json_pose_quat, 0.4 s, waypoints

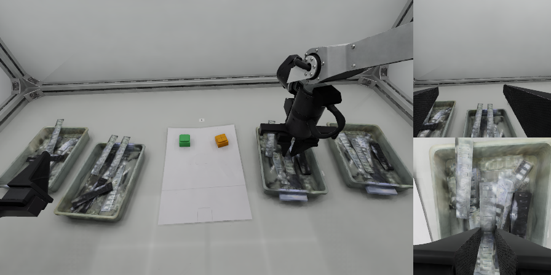R 351 -226 51, 1 0 -100, -12 -99 0, 19. L 240 284 206, 100 -5 0, -5 -100 1, 88. Camera 35 -21 456, 69 0 -73, -3 -100 -3
{"right": {"position": [0.351, -0.226, 0.051], "rotation": [0.001, -0.998, 0.058, -0.004], "gripper": 0.019}, "left": {"position": [0.240, 0.284, 0.206], "rotation": [0.022, 0.706, -0.016, 0.708], "gripper": 0.088}}

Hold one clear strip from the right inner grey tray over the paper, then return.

{"right": {"position": [0.349, -0.228, 0.035], "rotation": [0.000, -0.999, 0.053, 0.000], "gripper": 0.007}, "left": {"rotation": [0.023, 0.706, -0.017, 0.707]}}
